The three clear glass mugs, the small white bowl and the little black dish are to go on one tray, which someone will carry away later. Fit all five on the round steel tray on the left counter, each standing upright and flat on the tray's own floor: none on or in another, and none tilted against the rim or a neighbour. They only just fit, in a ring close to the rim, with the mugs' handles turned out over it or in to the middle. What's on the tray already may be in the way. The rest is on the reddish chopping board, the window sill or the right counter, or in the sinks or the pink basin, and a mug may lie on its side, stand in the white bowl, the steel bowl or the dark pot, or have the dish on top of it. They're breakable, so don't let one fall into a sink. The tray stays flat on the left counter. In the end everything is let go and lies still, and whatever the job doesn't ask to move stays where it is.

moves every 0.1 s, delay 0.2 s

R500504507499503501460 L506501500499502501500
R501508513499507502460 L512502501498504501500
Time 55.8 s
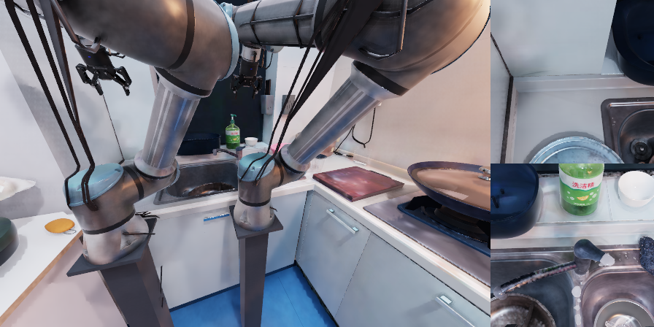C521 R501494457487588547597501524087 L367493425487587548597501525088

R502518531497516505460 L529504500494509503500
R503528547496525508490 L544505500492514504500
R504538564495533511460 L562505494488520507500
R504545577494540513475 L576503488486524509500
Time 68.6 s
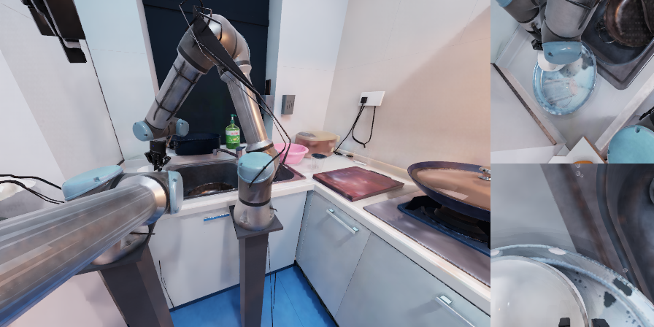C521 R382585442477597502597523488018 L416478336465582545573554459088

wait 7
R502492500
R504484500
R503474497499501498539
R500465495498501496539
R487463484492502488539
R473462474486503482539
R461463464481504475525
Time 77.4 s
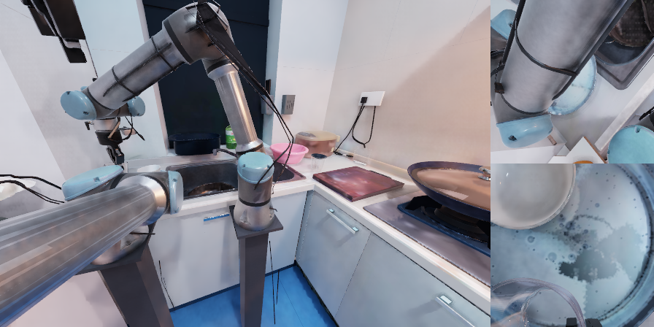C521 R362568407494600505579508439008 L416478336465582545573554459088

hold
hold
hold
hold
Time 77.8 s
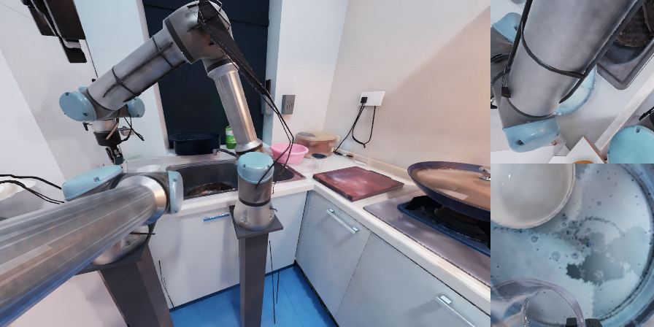C521 R361568407492599508577511437008 L416478336465582545573554459088

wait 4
R501506500502500497492
R501512500505500494491
R501520500507500492491
R500526499509500491491
R500529499507500493491
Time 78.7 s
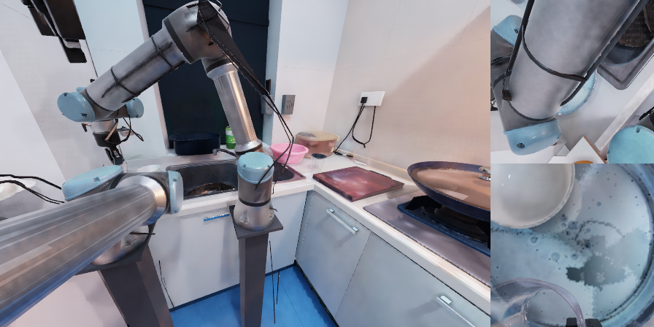C521 R361569406494599510577511438008 L416478336465582545573554459088

R500529499505500495491
R500526500503500497492
R500522500
R501516500
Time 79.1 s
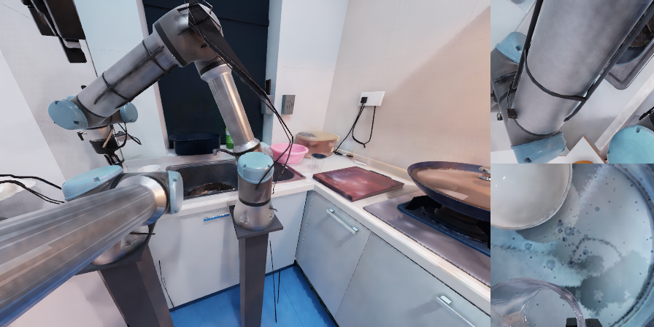C521 R361575406500599516578510438008 L416478336465582545573554459088

R501511500
R500507500500500499514
R500504500500500499509
R500503500500500499509
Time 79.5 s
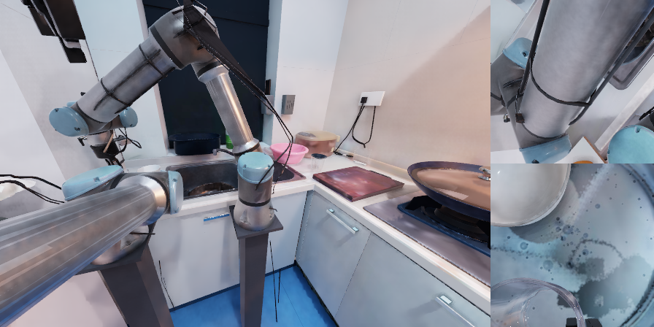C521 R361579406501599516578509438008 L416478336465582545573554459088

R500502500500500500509
hold
hold
hold
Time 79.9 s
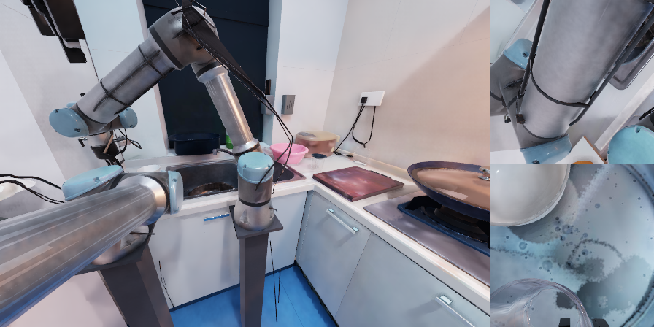C521 R361580406501599516578509438017 L416478336465582545573554459088

hold
hold
hold
hold
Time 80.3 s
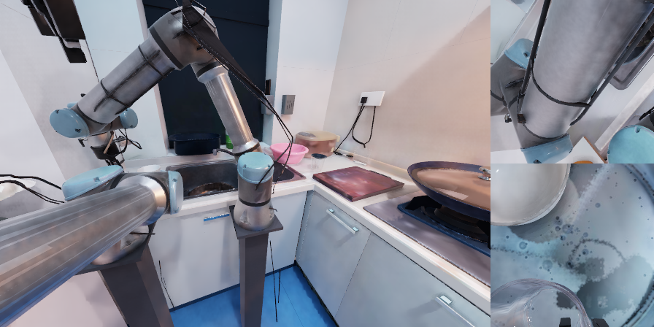C521 R361580406501599516578509438017 L416478336465582545573554459088

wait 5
R500492499
R500483498
R500471496
R501460495
R511462500501501501500
R522468506502503502500
R543476518503504503500
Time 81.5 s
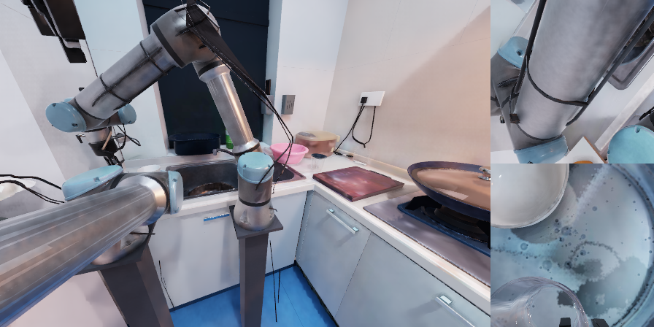C521 R362575405502599516578509438017 L416478336465582545573554459088

R562484528505506504500
R578489538506507505500
R589491543507508506500
R595493546507509506500
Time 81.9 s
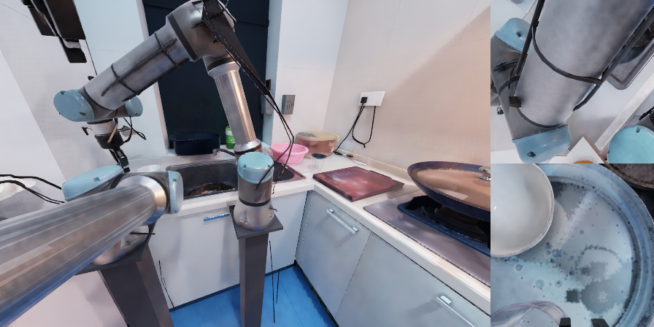C521 R370569408501598519576512436017 L416478336465582545573554459088

R599493548508509506500
R600494549508509506500
R601494549508509506500
R601494549508509507500
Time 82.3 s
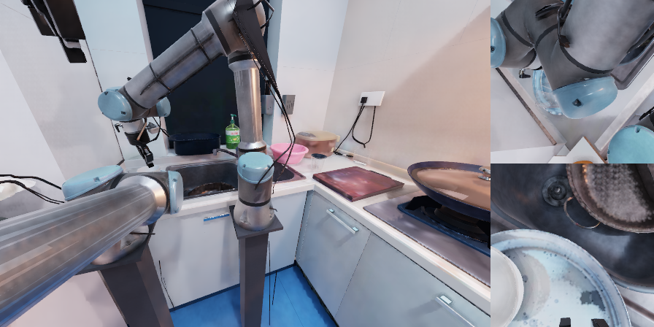C521 R393567418498597525571519432017 L416478336465582545573554459088

R602494549508509507500
R602494548508509507500
R602494548508509507500
R602495546508509506500
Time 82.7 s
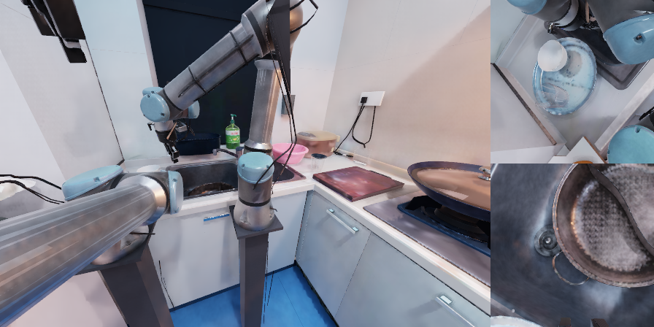C521 R417565430495595532565527429017 L416478336465582545573554459088

R603495545508509506500
R604495543508510506500
R605494540508510506500
R606494537508510507500
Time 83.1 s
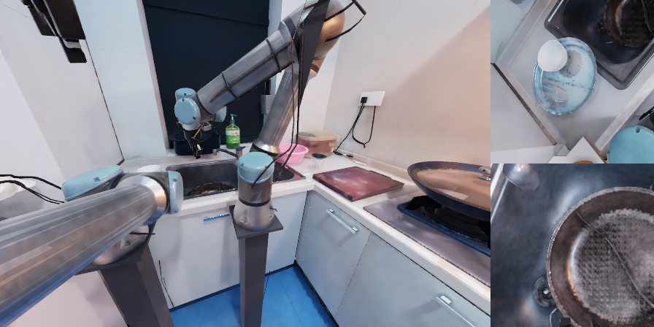C521 R442564440493592539558535426017 L416478336465582545573554459088

R607494534508509507500
R608494531508509507500
R608494528508509507500
R609493524508509506500
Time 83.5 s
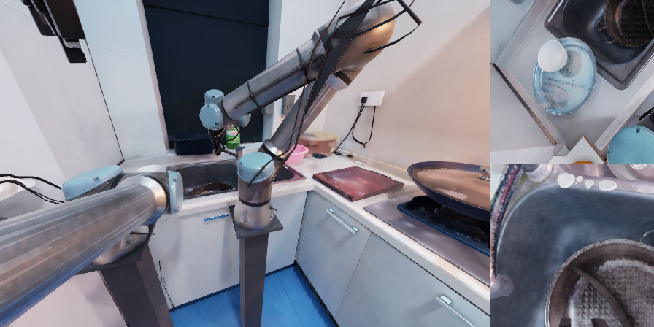C521 R468563449492589545549543424017 L416478336465582545573554459088

R610493521508510506500
R611492516509510506500
R612492513509510506500
R612492509509509506500
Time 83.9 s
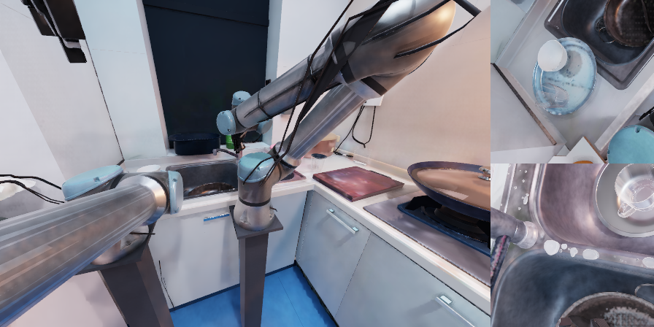C521 R494561455491585551541550424017 L416478336465582545573554459088

R612493507509509506500
R613492503509509506500
R613492500509509506500
R613491497509509506500
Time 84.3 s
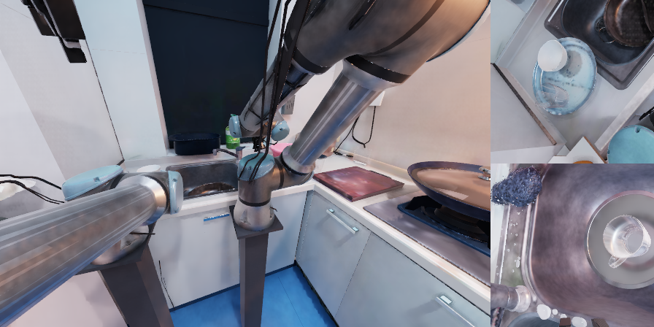C521 R524560457491581558531558425017 L416478336465582545573554459088

R613491494509509506500
R614491492509509506500
R614491491509509506500
R614492490509509505500
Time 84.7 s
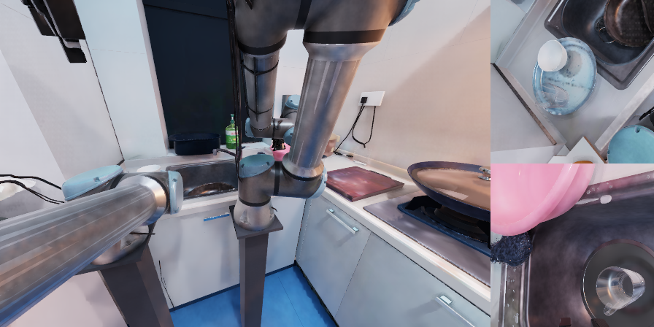C521 R548558456491577564523564426017 L416478336465582545573554459088

R614492490509509505500
R614492489509509505500
R613492489509509505500
R604493489508508505500
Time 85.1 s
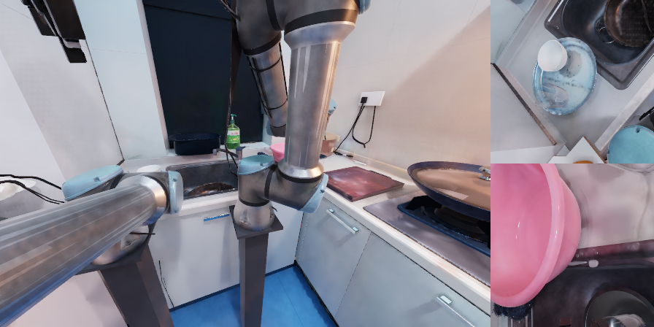C521 R575556454493572569515570430017 L416478336465582545573554459088

R594494490507508505500
R574495492505506504500
R558496493504505503500
R538497495503503502500
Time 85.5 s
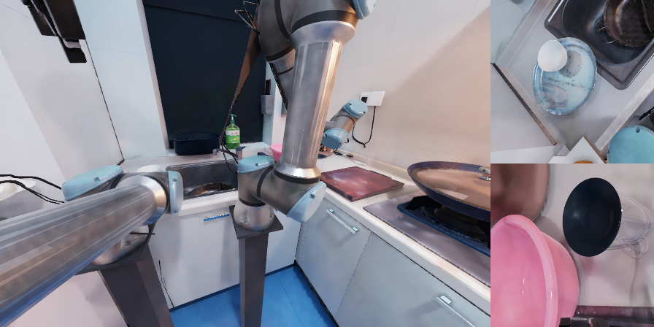C521 R600555451495567574507575434017 L416478336465582545573554459088

R523498497
R512498498
R506499499
R503499499
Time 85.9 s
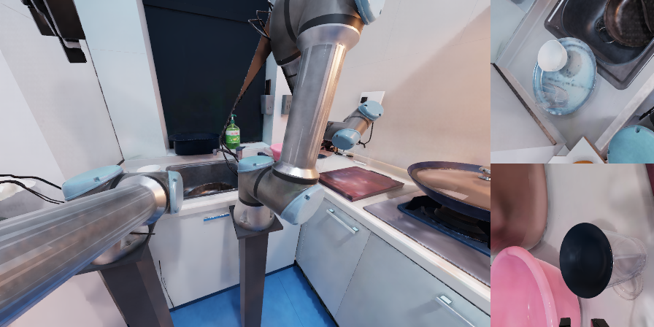C521 R610554449496565576503576436017 L416478336465582545573554459088

R502499499
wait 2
R504504503
R508510506
R516523513
R523535519
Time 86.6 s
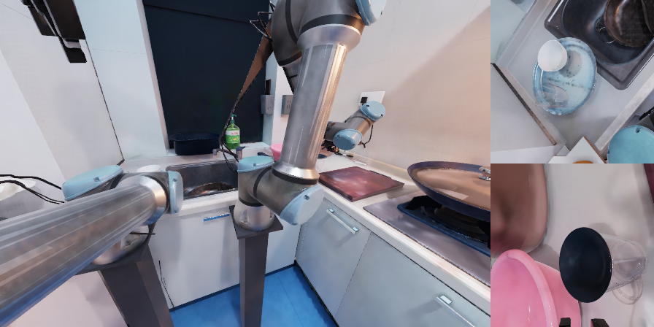C521 R612554449496564577503577436017 L416478336465582545573554459088

R525541521
R525543522
R519538518
R513534515
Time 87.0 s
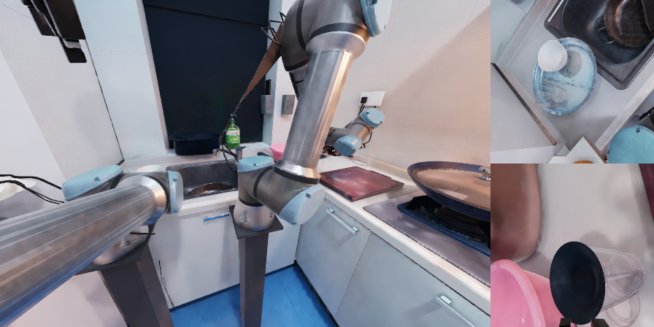C521 R616561453496564577503577436017 L416478336465582545573554459088

R508528512
R504524511
R501517512
R500512513
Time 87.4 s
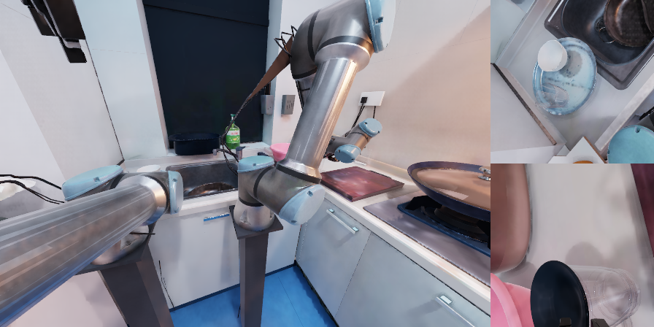C521 R620571457496564577503577436017 L416478336465582545573554459088

R499507511500500500482
R499503508500500500482
R500501505500500500482
R500500503
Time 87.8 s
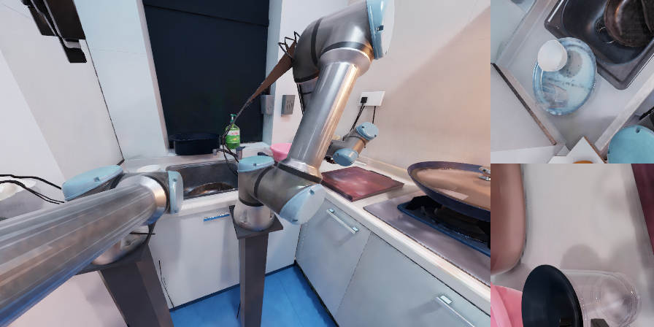C521 R620574459496564577503577436017 L416478336465582545573554459088

R500500502500500500495
hold
hold
hold
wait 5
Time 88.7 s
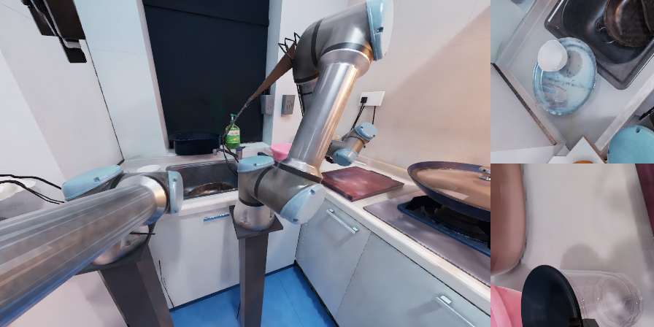C521 R620574460496564577503577436004 L416478336465582545573554459088

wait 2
R500494499
R500489499
R498479499
R496469500
R481469500500495499496
R465471500500490499496
R440477500500485498496
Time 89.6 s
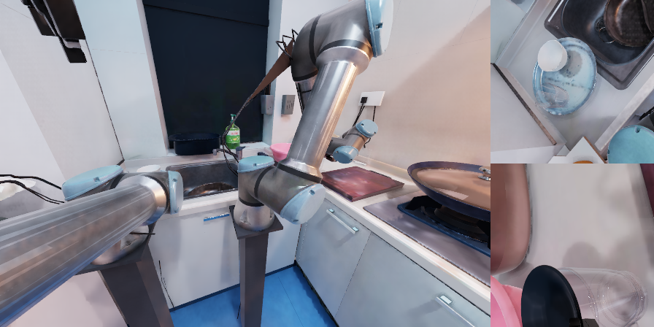C521 R620569460496564576503577436004 L416478336465582545573554459088

R419482499500480498496
R403487498499475498496
R393490498499471498496
R387494497499468497496
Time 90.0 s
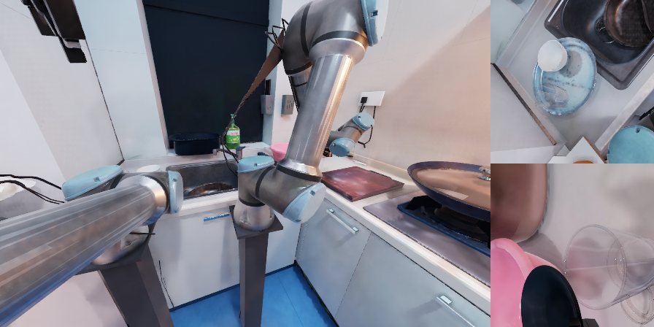C521 R608564461488565575511576436004 L416478336465582545573554459088

R385496497499467497496
R384498496499467497496
R384499496499468498496
R384499496499468498496
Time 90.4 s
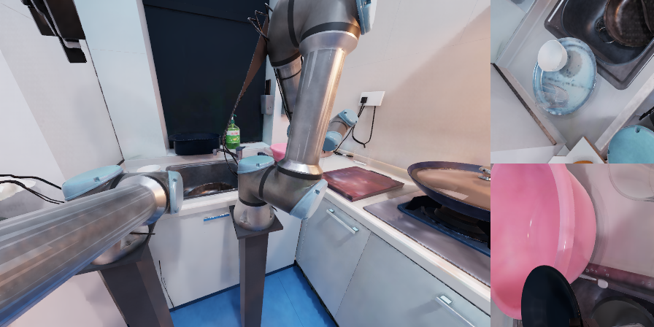C521 R581563461471566569528575440004 L416478336465582545573554459088

R384499496499469498496
R384499495500468498496
R384499494500468498496
R385500492499467497496
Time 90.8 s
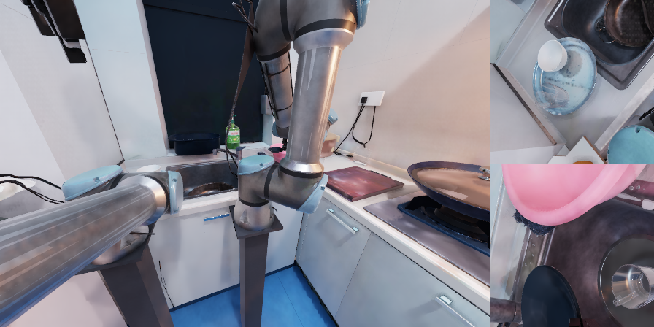C521 R553562462455567559545574449004 L416478336465582545573554459088

R385500490499466497496
R385500488499464497496
R385500486499463497496
R386500483499465497496
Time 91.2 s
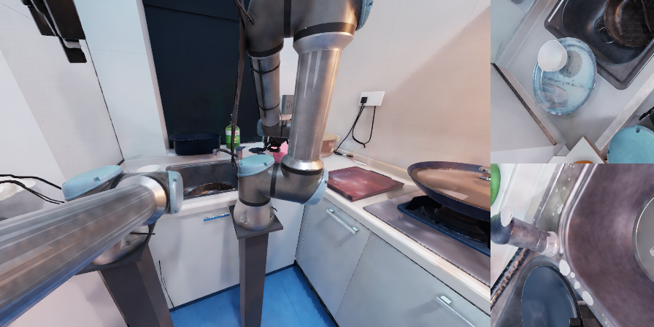C521 R525562461442569544558572463004 L416478336465582545573554459088

R387500480499467497496
R388500476499470498496
R388500472499472498496
R390499467499472498496
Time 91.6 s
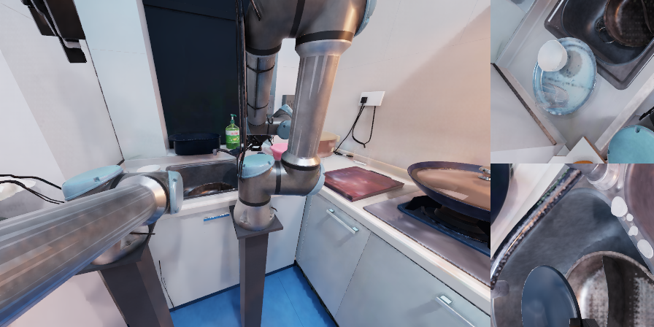C521 R494563458433571522569570484004 L416478336465582545573554459088

R391499462499472498496
R393499457499471498496
R395499453499470498496
R396499452500469498496
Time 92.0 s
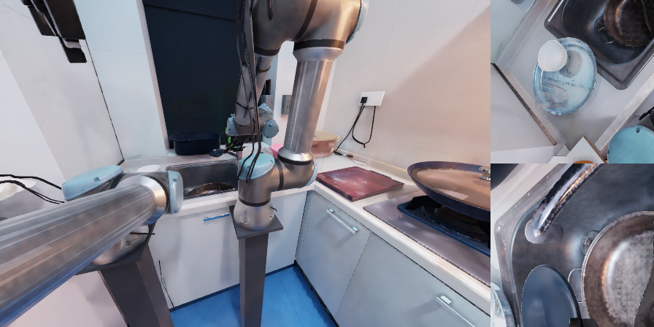C521 R470563453431572507572569498004 L416478336465582545573554459088

R396500450500469498496
R397500450499469498496
R397500449499469497496
R397500449499469497496
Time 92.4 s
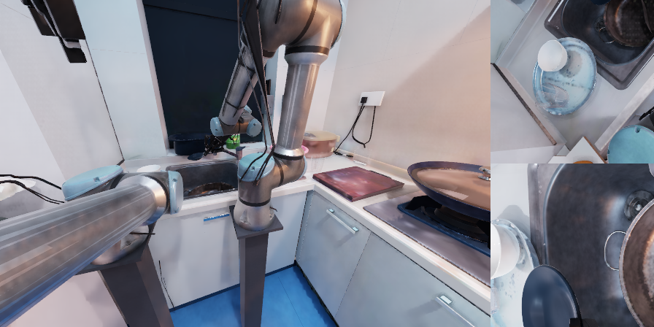C521 R442563441433573487571568518004 L416478336465582545573554459088

R397500449499468497496
R397500450499468498496
R397500450499468498496
R405502453499470498496
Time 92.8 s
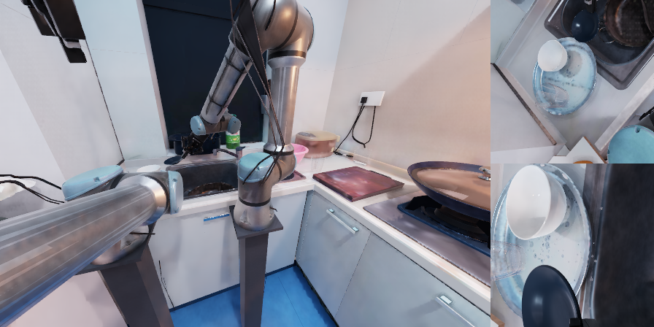C521 R419563431440575472567567533004 L416478336465582545573554459088

R414505457499471498496
R434515466499479498496
R451525475499486499496
R470529484500492499496
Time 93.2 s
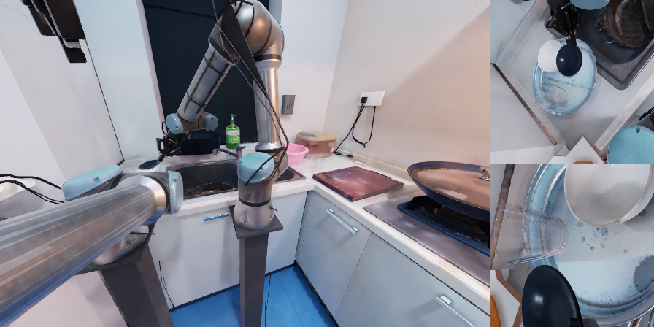C521 R394563420451575456556566550004 L416478336465582545573554459088

R483531491500496500496
R491523495
R495516498
R498509499
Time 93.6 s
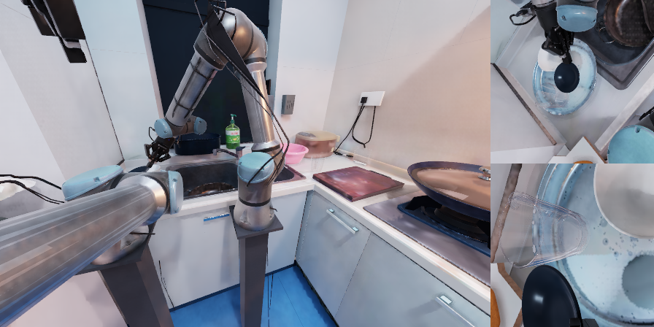C521 R387569417455575452553566554004 L416478336465582545573554459088

R499505499
R500502499
hold
hold
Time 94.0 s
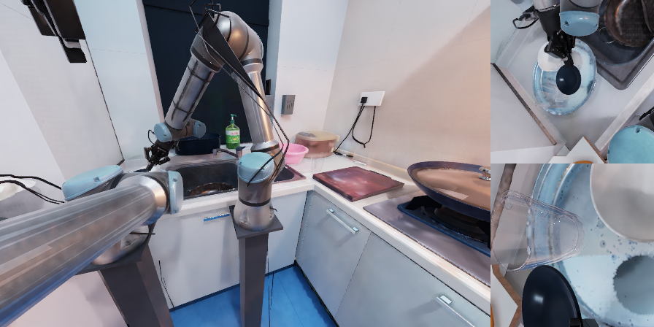C521 R386572416455575452553566554004 L416478336465582545573554459088

hold
R500506501502500498496
R500512502505500495496
R499523504507501494496
R498532505508501492496
R495536504506501494496
R493537503504500496496
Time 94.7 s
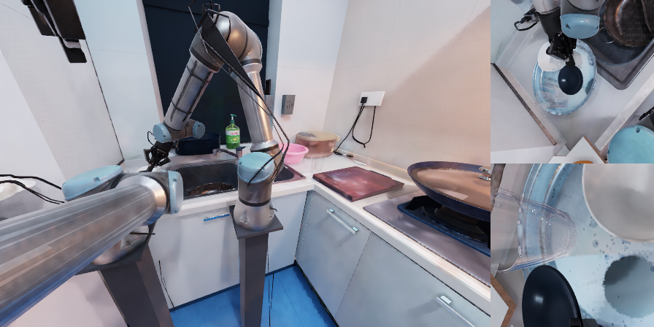C521 R386575417457578455555562556004 L416478336465582545573554459088

R491534501502500498496
R490530499
R492524499
R494520499
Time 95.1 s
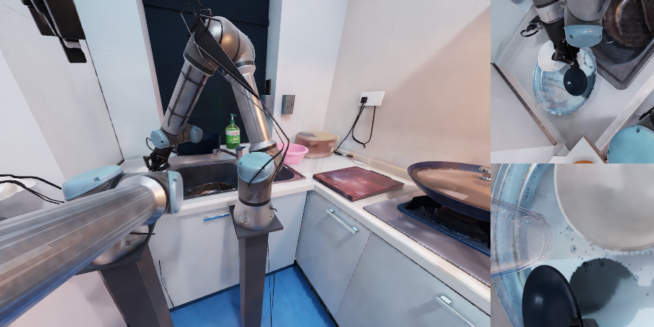C521 R385584417461582458558558558004 L416478336465582545573554459088

R496513499
R498508500
R499504500500500500516
R499502500500500500516
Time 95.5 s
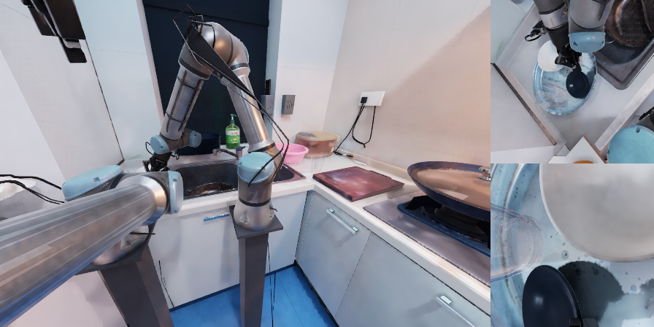C521 R383589417461582458558557558004 L416478336465582545573554459088

R500501500500500500516
R500501500500500500516
R500501500500500500506
hold
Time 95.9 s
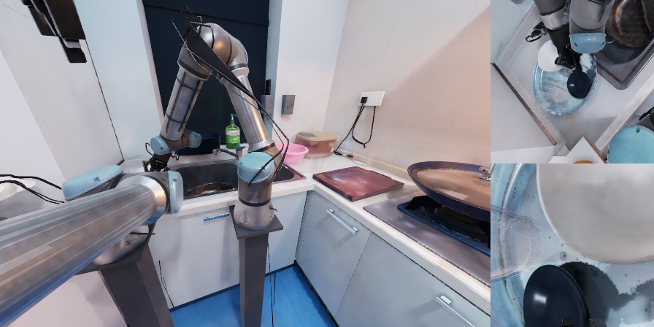C521 R383590417461582458558557558017 L416478336465582545573554459088

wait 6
R500506500
R500512500
R500512500
R500509500
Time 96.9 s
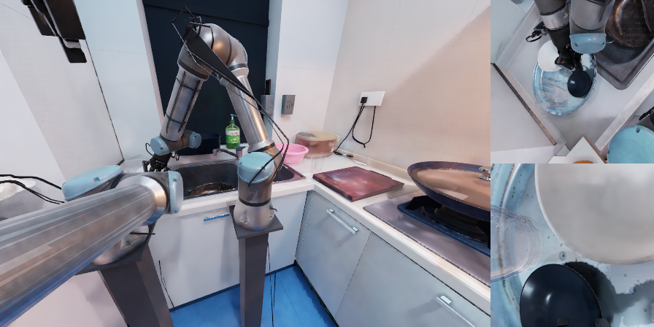C521 R383590417461582458558557558020 L416478336465582545573554459088

R500505500
R500503500
hold
hold
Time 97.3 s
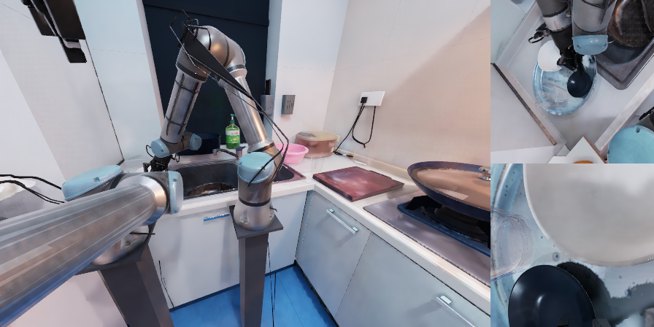C521 R383593417461582458558557558020 L416478336465582545573554459088

hold
hold
hold
R504497504
